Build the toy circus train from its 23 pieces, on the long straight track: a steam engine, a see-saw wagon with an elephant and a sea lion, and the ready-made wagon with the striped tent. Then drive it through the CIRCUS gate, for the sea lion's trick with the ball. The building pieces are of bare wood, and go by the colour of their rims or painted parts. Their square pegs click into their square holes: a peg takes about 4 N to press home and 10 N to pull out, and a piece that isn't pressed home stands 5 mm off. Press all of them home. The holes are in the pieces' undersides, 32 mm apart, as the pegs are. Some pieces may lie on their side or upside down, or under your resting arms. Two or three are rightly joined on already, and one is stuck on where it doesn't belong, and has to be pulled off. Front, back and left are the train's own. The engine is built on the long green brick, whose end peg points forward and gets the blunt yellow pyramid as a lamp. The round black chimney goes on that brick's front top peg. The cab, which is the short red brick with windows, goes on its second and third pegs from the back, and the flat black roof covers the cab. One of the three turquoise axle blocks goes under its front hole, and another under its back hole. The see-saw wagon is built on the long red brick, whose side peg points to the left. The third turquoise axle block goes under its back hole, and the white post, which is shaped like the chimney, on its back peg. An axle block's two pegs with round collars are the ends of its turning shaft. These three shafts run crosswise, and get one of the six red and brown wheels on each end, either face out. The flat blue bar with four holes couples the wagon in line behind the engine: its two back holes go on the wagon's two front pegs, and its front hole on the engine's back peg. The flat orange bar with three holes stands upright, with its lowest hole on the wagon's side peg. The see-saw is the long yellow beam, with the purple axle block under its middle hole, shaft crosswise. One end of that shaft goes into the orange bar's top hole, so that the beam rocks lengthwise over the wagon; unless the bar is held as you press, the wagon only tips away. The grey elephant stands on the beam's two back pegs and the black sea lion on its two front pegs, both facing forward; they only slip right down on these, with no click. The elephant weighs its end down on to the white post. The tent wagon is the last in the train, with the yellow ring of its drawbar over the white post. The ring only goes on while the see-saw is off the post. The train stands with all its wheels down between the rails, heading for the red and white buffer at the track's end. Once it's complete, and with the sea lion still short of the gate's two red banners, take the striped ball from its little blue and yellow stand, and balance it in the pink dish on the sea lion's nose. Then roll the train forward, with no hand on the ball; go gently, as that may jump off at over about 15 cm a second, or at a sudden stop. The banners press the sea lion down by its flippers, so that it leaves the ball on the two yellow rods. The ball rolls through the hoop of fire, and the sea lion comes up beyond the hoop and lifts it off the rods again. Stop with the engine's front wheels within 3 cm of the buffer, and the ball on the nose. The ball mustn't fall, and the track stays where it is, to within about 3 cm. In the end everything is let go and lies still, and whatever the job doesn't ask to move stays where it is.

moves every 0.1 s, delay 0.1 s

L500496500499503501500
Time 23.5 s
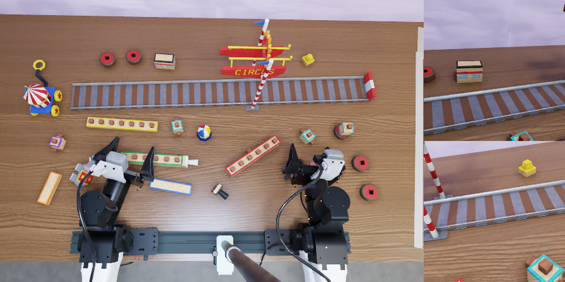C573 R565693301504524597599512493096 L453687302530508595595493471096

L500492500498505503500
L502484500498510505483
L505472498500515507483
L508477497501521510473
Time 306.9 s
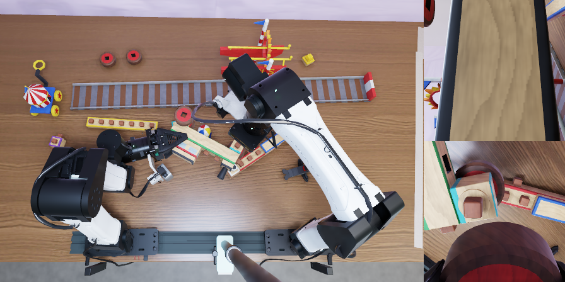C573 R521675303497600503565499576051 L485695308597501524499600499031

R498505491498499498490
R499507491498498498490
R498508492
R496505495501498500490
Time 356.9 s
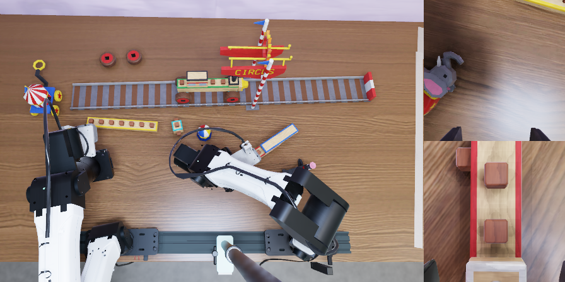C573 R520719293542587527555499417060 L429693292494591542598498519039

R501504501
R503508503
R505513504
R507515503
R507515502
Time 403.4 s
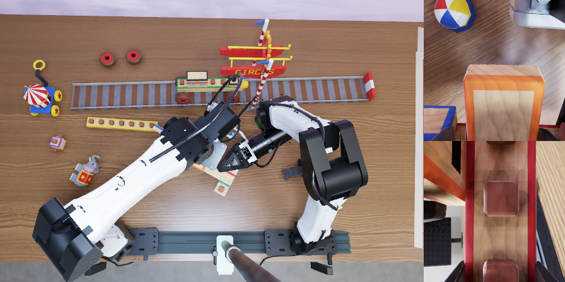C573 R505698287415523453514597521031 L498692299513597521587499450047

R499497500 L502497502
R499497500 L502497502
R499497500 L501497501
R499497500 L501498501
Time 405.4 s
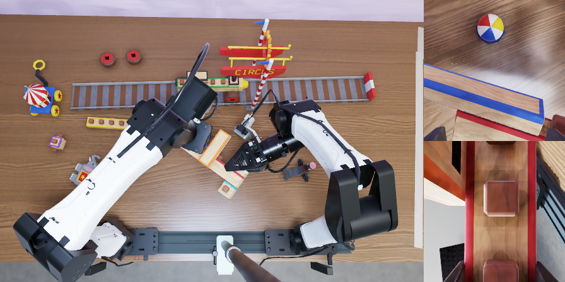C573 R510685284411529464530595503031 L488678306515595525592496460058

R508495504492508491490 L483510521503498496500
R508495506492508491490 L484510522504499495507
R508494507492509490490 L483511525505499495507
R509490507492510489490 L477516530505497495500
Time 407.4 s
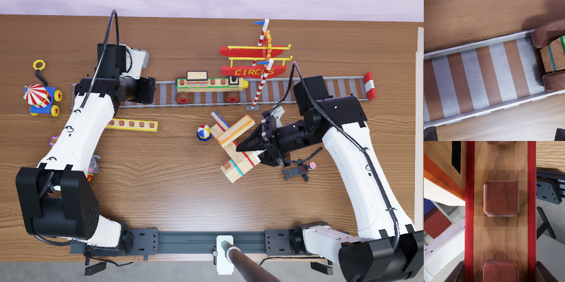C573 R516668290417553484553568450031 L453698348520585549597490477066

R498499524496508491490 L483518526506504499500
R498502525496509491490 L484515528508504500500
R498504526496510490490 L485509533511505500500
R497503530495511489490 L481509540512505500500
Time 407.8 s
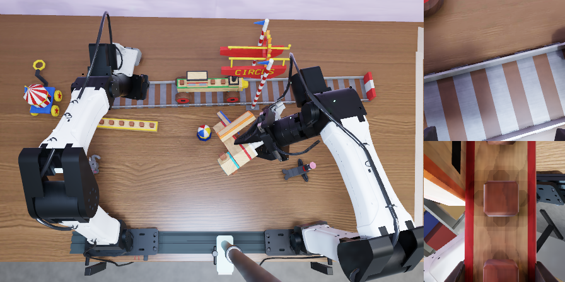C573 R515667293420559485555559441031 L447706355521583551597491476066

R497503528498509491490 L483507533510504500500
R497505528497510491490 L483509532510505501500
R497507529497511490490 L484509533510506501500
R495507532496512489490 L481512539511506501500
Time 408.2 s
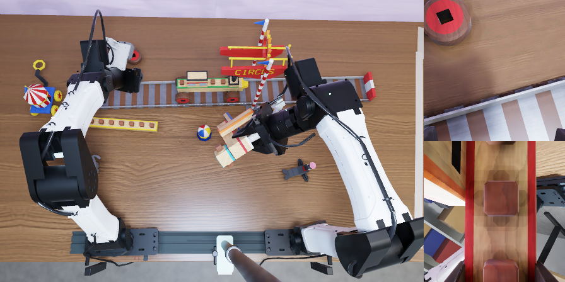C573 R514667297424564486554549432031 L440710364521580556596493474066

R496506529499509491490 L485510530509504501500
R496508531498510490490 L486512529509505501500
R495510534496512488490 L488512532509506501500
R495509533497512489490 L489510533509506501500
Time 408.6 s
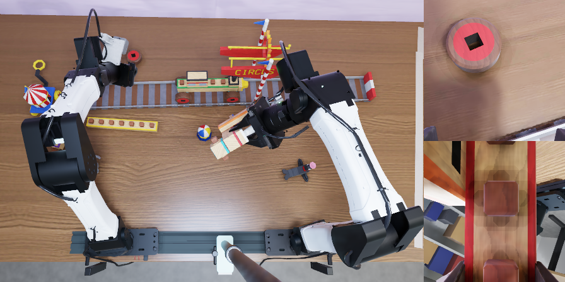C573 R512668301429569486552539424031 L435714373521577560596495472066

R494513534495514487490 L493515529508506501500
R494516535493516485490 L500518525507507501500
R491518540492517483490 L506516523507507501500
R491520541491518483490 L507514519506506500500
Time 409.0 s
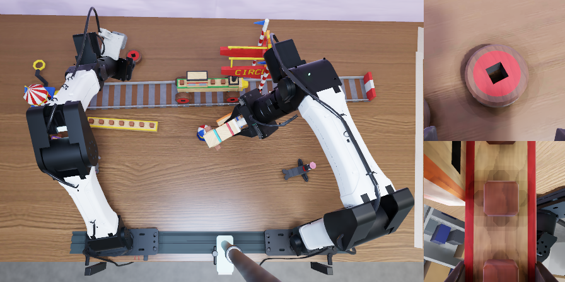C573 R509671307436575487547525416031 L432720381522574564595498469066

R496517533495514486490 L506508512505505500500
R498516529496513488490 L505502509504504500500
R499514526496512488490 L504499507504504500500
R497513527497511489490 L504499506503504500500
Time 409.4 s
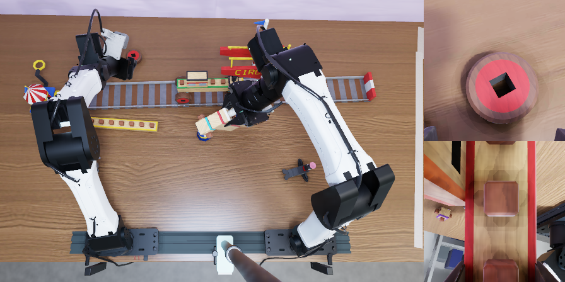C573 R507674313443581486539512409031 L432722384523573565595499468066

R497514526498510490490 L505502504503504500500
R499514522498509491490 L505503503502503500500
R500512521499508492490 L504504502501503500500
R499511521500506492490 L503504501
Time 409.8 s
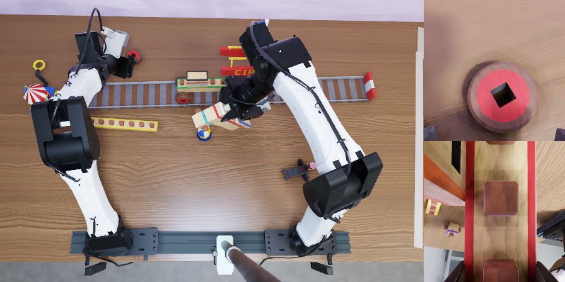C573 R505677317447583485533504406031 L432722385524571566594500466066

R499512521500506493490 L503502501
R498513521500506493490 L502499501
R500512518501505493490 L501497501
R500510516502504494490 L501497501
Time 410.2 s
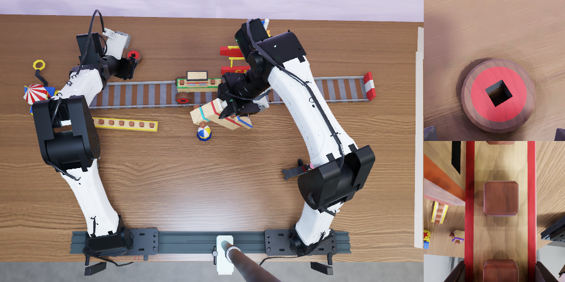C573 R505678319449585484530500404031 L433723385525572565593500464066

R501509514503503495490 L500498501
R501508514503502496490 L500498501
R502508515503502496490
R502508515503502496490
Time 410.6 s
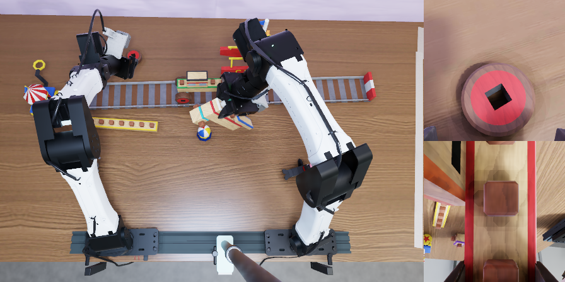C573 R504678320450585484528499404031 L433723385525571565593500464066

R501507513503502496490
R501505509502501498490
R500502506
R499500504
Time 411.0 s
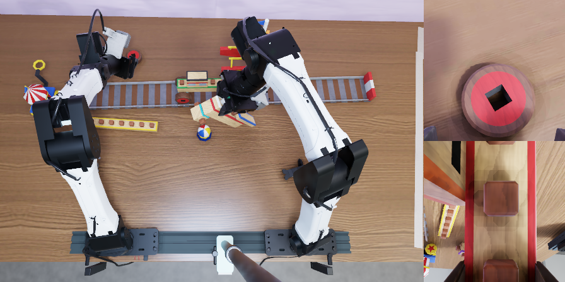C573 R505680322453587486527499404031 L433723385525571566593500464066

R499499502
hold
hold
hold
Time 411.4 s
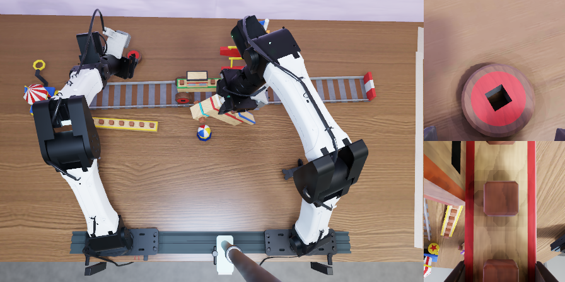C573 R505680323453587487527500404031 L433723385525571566593500464066

hold
L501504502
L502507506
L503511509
L504515510
L503516508
L502514507
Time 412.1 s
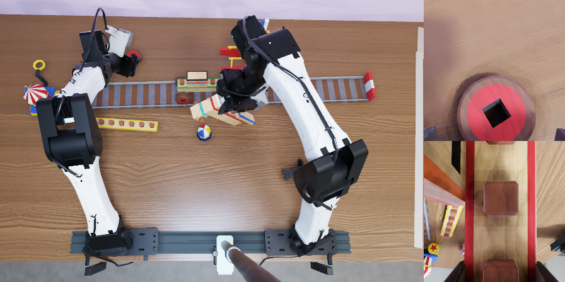C573 R505680323453587487527500404031 L435724388526571565593500463066

L500510508
L499509508
L499508507
L499510505
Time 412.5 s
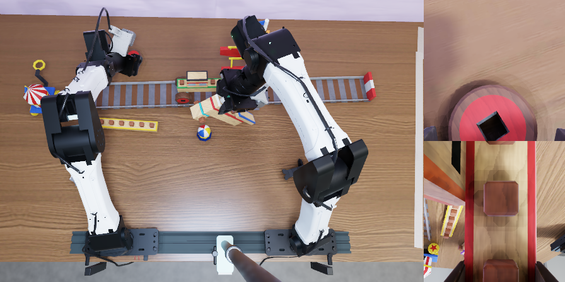C573 R505680323453587487527500404031 L436727390527571565593500462066

L499510505
L498509505
L497507504
L497505502
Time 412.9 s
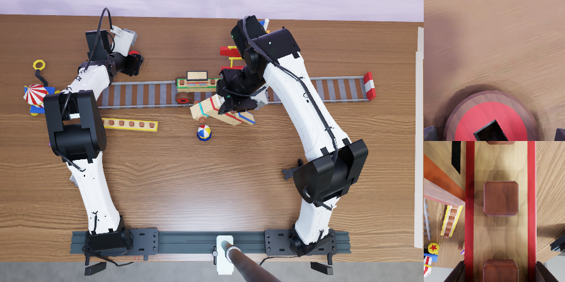C573 R505680323453587487527500404031 L437728391527571565593500462066

L497504502
L497504502
L497504501
L498504501
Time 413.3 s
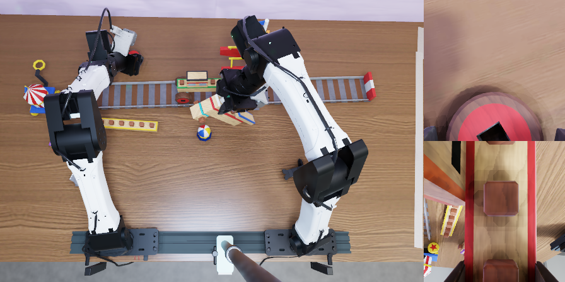C573 R505680323453587487527500404031 L436729391526571565593500463066

L499502500
hold
hold
L500499500501501499460
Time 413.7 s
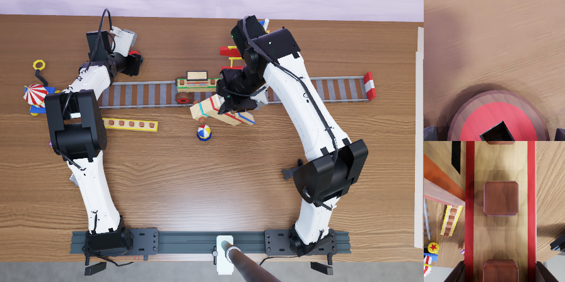C573 R505680323453587487527500404031 L436730392525571565593500464066

L500500500501501499460
L500500499500500499460
L501500499500501499460
L500501498500501499460
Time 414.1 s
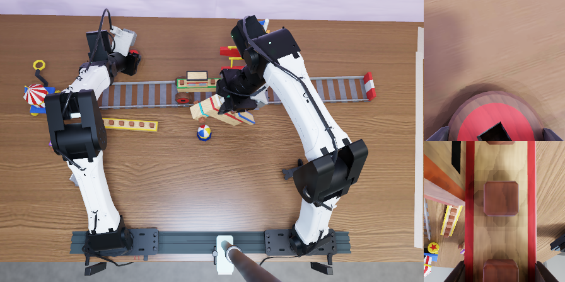C573 R505680323453587487527500404031 L436729392525571566593500464051

hold
hold
L501501498
L501501498
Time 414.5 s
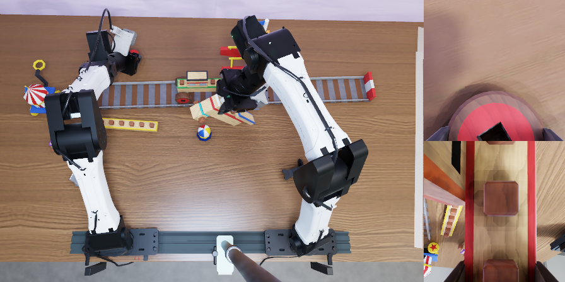C573 R505680323453587487527500404031 L436729392526570566593500464051

L501502498
L500502498
hold
hold
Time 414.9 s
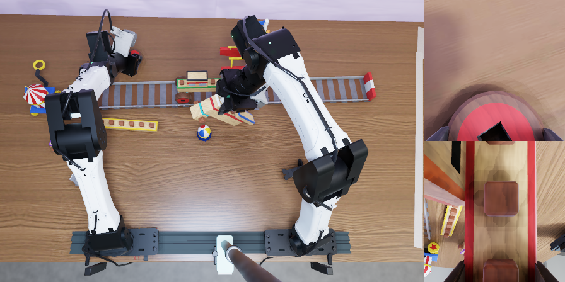C573 R505680323453587487527500404031 L436730391527571566593499463051

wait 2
L500489500
L500480500
L501464496503501503490
L502449492506503506490
L505447479509505509490
L508450471513506512490
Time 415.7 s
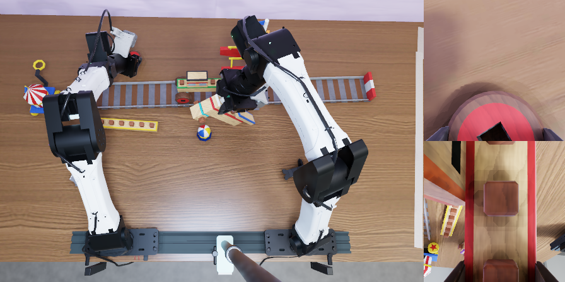C573 R505680323453587487527500404031 L437727388527571565592500462051

L511460466515507513490
L509469481513505511490
L508473484515505511490
L507473482518505512490
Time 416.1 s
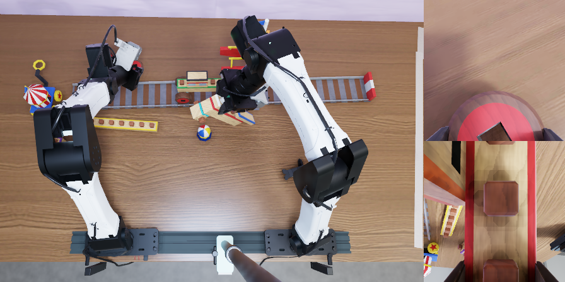C573 R505680323453587487527500404031 L441721376526569567589510455051

L508474471518506513490
L511469472521507514490
L512464476523508515490
L510464480523507515490
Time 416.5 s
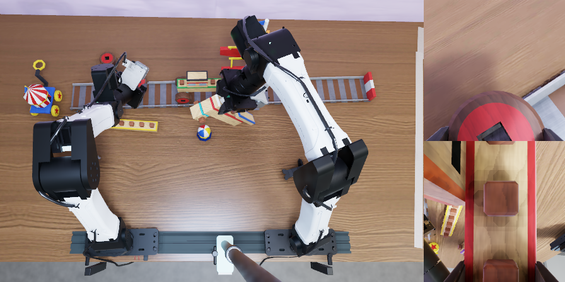C573 R505680323453587487527500404031 L444722362525566571584522450051

L511463479523507515490
L511464478523507515490
L510465480521506514490
L511464480522506514490
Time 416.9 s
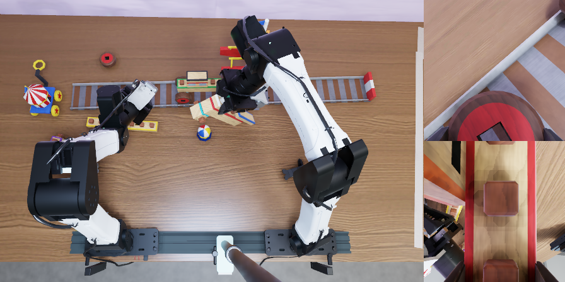C573 R505680323453587487527500404031 L449719350525558577575539446051

L512464478522506514490
L511466480520505513490
L511465479521506513490
L511464478521506514490
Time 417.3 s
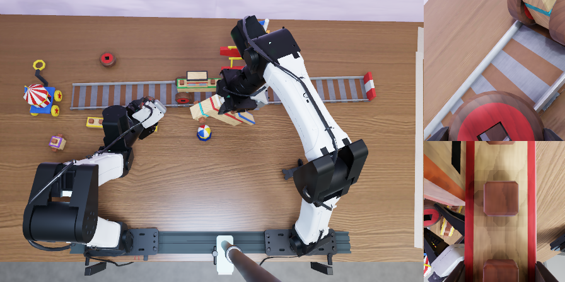C573 R505680323453587487527500404031 L454714340526550582564555446051

L510467479520505512490
L512466478520505513490
L513465477520505513490
L511468478518504512490
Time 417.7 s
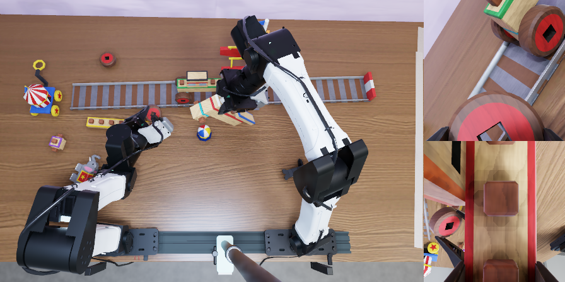C573 R505680323453587487527500404031 L459709330529541586552569450051

L512467477518504512490
L513469476518504512490
L513473476516503511490
L514475476515503512490
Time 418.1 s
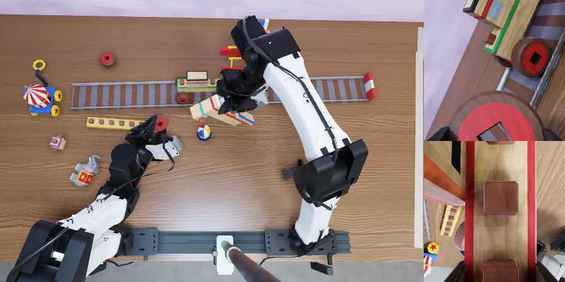C573 R505680323453587487527500404031 L466702320534530589539581457051

L514478475514502512490
L513483475513501512490
L515486475512501512490
L516489477511500513490
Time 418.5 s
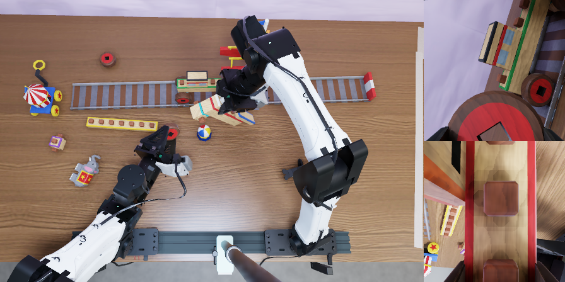C573 R505680323453587487527500404031 L474694311541519589527591468051

L517488478511499513490
L518487481512498512490
L520487484512497512490
L522485486513497511490
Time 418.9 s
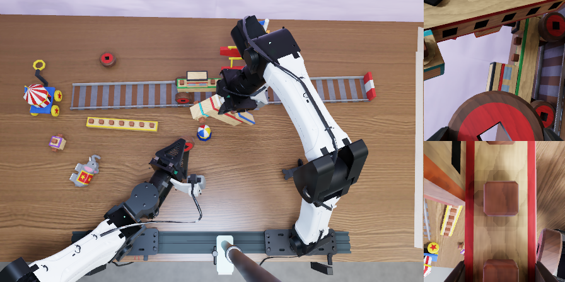C573 R505680323453587487527500404031 L485692301548515586513596476051

L523476491514497509490
L521466497515496505490
L519458502515496500490
L511463505511495497490
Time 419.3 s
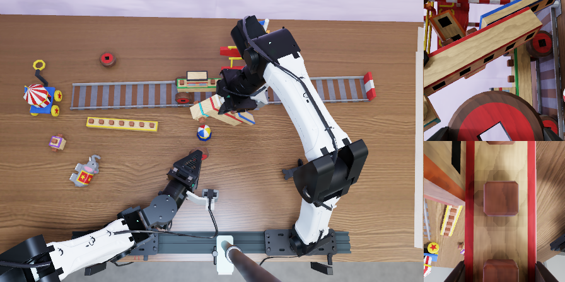C573 R505680323453587487527500404031 L494692295550516585496599484051

L499471510509496498490
L491475513507497498490
L490476514507498498490
L492478512506500498490
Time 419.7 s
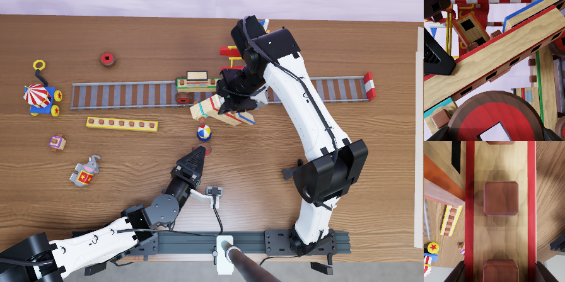C573 R505680323453587487527500404031 L494687298548510587494599491051

L495484508505501499490
L498487505504501499490
L498487505503501499490
L496487506502500498490
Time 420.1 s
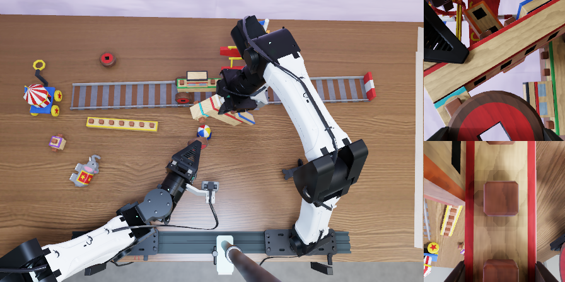C573 R505680323453587487527500404031 L493685300549508587493600495051

L494486507502499497490
L495486506502500497490
L498488504
L499489503
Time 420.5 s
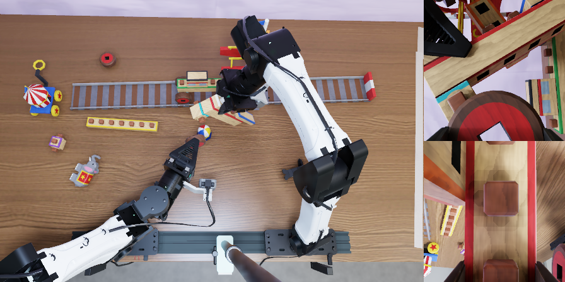C573 R505680323453587487527500404031 L491684302549508587493600495051

L500489502
L499489502502499498490
L498489503502498498490
L498488503502498497490
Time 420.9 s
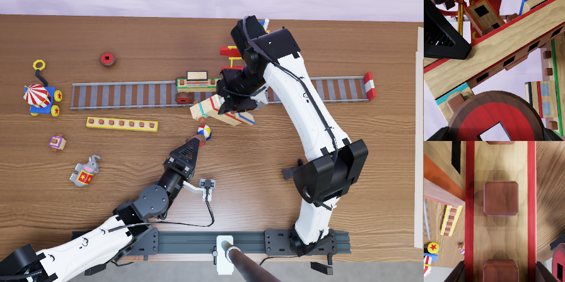C573 R505680323453587487527500404031 L491685301550508586493600495051

L499489503502498497490
L499491503501498498490
L500493502
L499496501
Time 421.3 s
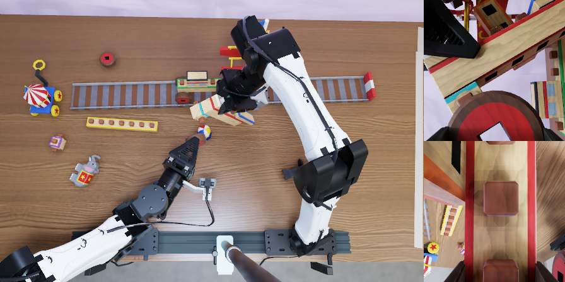C573 R505680323453587487527500404031 L491682302550506586494600496051

hold
hold
hold
hold
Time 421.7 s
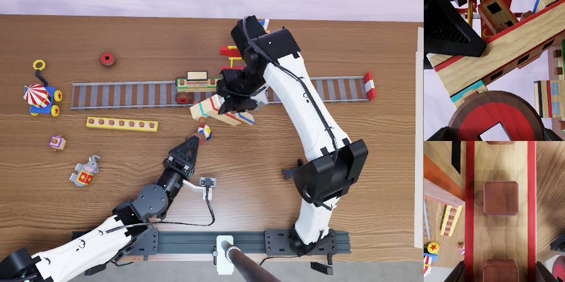C573 R505680323453587487527500404031 L491682302549506587495600496051

hold
hold
L505504496
L508508492
L507508493
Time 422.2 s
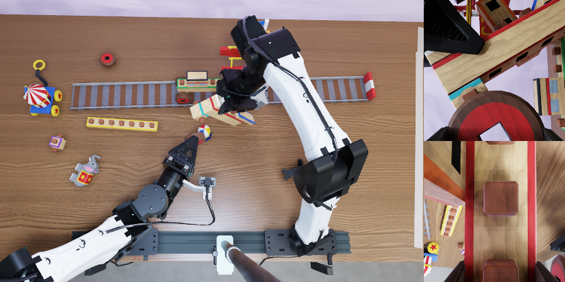C573 R505680323453587487527500404031 L491682302549506587494600496051

L506509494
L504508496
L505511495
L503511494
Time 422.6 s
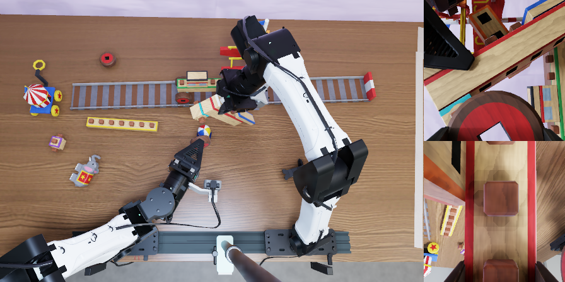C573 R505680323453587487527500404031 L494685301549507587493600496051

L501507495
L501506497501500497490
L501507498
L501509499
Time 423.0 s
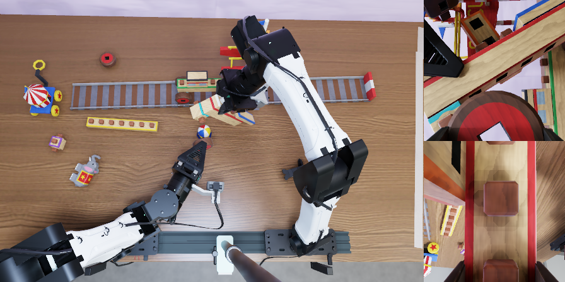C573 R505680323453587487527500404031 L496687300548507587494600496051

L500507498
L499503497
L498501496
L498503496
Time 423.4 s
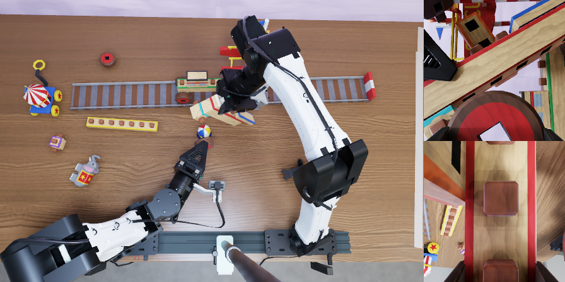C573 R505680323453587487527500404031 L497688301548506587495600496051

L498505496
L498506496
L498506496
L499503498
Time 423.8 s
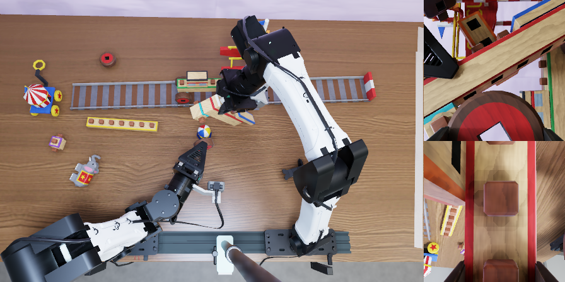C573 R505680323453587487527500404031 L496689300549505587495600496051

hold
hold
hold
hold
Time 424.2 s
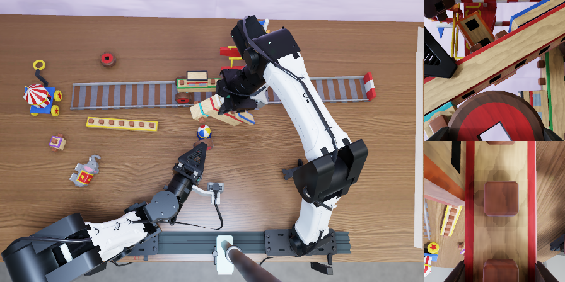C573 R505680323453587487527500404031 L496689300549505587496600496051

L499496499
L497491498
L496487497
L495486498
L495492501499500503490
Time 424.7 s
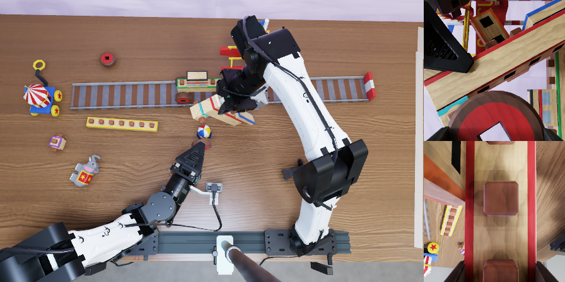C573 R505680323453587487527500404031 L495685299549502587498600498051

L495495504498500504490
L496496507498500504490
L496495508499501503490
L499495507499502503490
